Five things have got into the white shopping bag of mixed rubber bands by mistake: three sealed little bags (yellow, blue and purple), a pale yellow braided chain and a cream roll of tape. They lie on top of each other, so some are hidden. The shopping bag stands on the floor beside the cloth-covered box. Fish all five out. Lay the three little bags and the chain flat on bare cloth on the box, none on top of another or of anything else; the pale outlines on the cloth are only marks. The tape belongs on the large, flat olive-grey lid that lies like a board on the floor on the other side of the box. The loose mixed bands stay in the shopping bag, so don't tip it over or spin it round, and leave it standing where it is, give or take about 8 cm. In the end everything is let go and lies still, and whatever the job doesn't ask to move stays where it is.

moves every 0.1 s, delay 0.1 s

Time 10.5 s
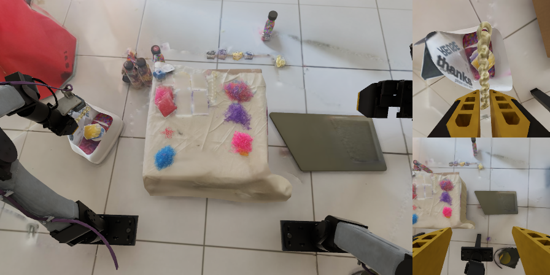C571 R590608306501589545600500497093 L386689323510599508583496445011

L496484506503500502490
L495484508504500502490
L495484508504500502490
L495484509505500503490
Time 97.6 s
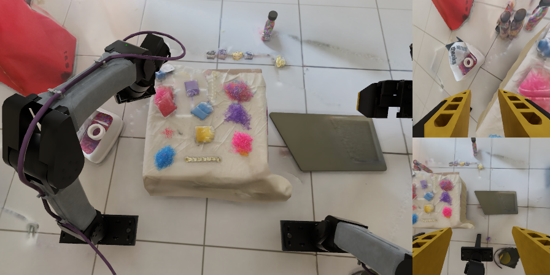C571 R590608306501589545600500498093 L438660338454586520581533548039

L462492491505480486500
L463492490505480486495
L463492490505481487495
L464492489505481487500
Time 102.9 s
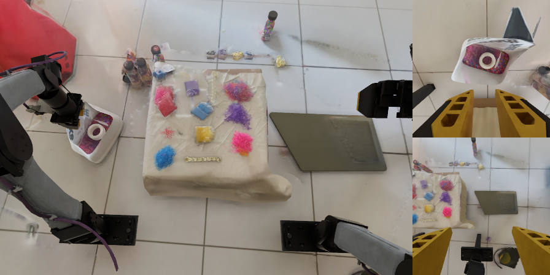C571 R590608306501589545600500498093 L392687328490599497508504600030

L491536499503496500500
L491535504505497501500
L491534508505498501500
L491534509505499502500
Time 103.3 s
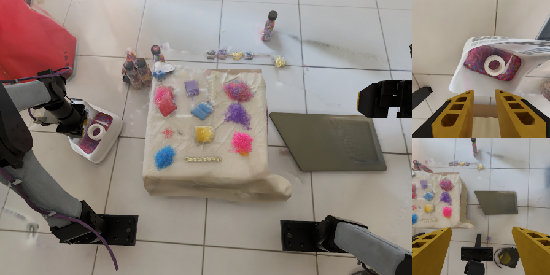C571 R590608306501589545600500498093 L390701325491599495504505600030

L492535509505500502500
L493535508505500502500
L494533509504501502500
L495522510504501502500
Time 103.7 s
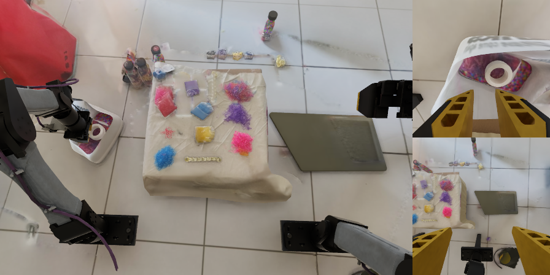C571 R590608306501589545600500498093 L389712324491600496503505600030

L496518510504501502500
L496514511504501502500
L496515509504501501500
L497512508503501501500
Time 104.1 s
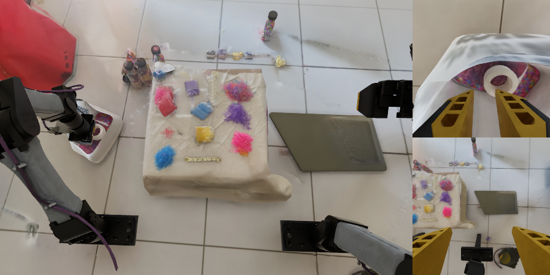C571 R590608306501589545600500498093 L389718325491600497503503600030

L497509507502501501500
L497508507
L497508507
L496507507
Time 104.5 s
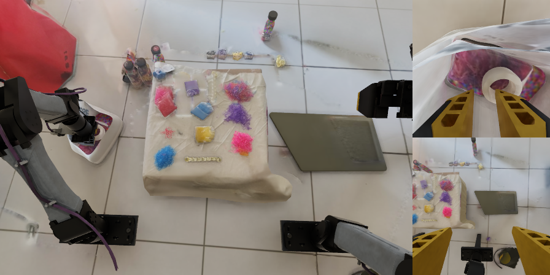C571 R590608306501589545600500498093 L390721325491600497503503600030

L496506507
L495506508502501502500
L495504509502501502500
L495503509502501502500
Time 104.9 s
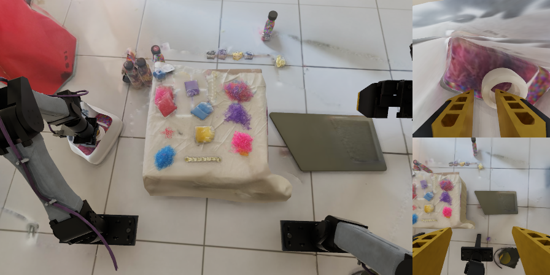C571 R590608306501589545600500498093 L390724325492600497503503600030

L495500509502501502500
L495499508502501502500
L495499508
L495499508502501502500
L495499508
L495499508
L495498508
L495498508
L495498508
L495498508
L495498508
L495498507
L496498507
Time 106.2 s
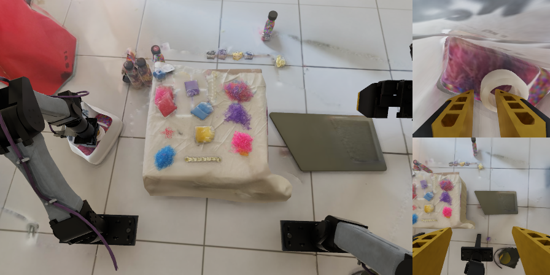C571 R590608306501589545600500498093 L390724325491600498503502600030

L496498506
L497499505
L497499505
L497499505
L496498505
L497498505
L497498504
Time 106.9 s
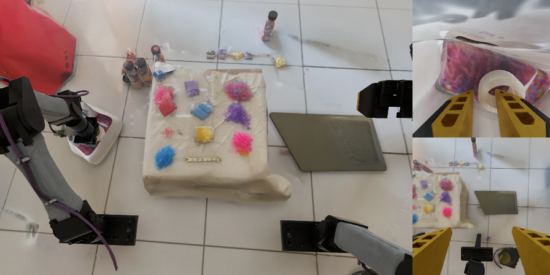C571 R590608306501589545600500498093 L389724326491600499503501600030

L497499503
L498499503
L497499503
L497499503
L497499503
L498499503
L498499502
L498499502
L498499502
L498499502
L498499501500501501470
L498499501500501501470
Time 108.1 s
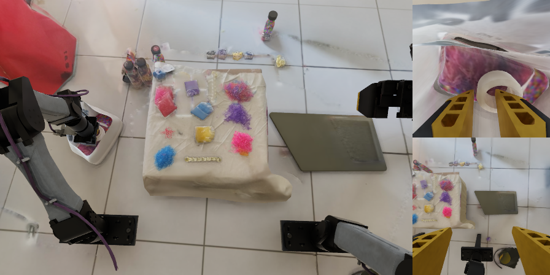C571 R590608306501589545600500498093 L389724326491600499503501600016

L498499502500501501485
L498499502500501501485
L498499501500501501485
L498499502
L498499502
L498489501
L498479501
L498463501
L498448500
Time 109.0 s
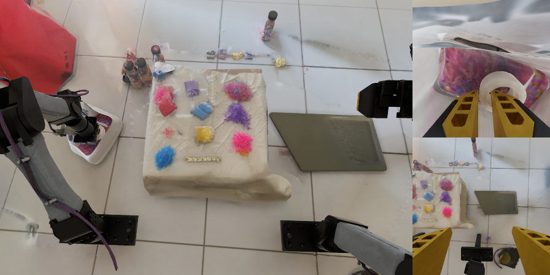C571 R590608306501589545600500498093 L389724326491600498503502600016

L499429501
L500419499
L508419494
L514422491
